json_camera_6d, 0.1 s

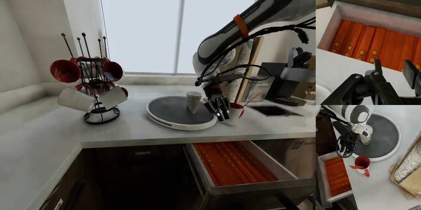R 303 59 473, 26 95 -18, -93 20 -33, 36. Camera 326, 3 -91 -41
{"arm": {"position": [0.303, 0.059, 0.473], "rotation": [0.272, -0.256, -0.927, -0.925, 0.196, -0.326], "gripper": 0.036}}

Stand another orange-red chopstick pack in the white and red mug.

{"arm": {"position": [0.294, 0.140, 0.434], "rotation": [0.218, 0.030, -0.976, -0.965, 0.155, -0.211], "gripper": 0.035}}
